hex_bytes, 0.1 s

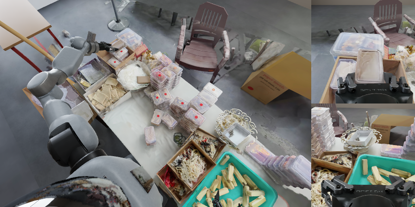R 353 818 -120, 41 58 70, 85 2 -52, 102. L -310 817 846, 47 62 62, 80 0 -60, 66. Camera 1067, 0 91 42, 100 0 0

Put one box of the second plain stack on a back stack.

8008008008008008000008008008008008008007C9
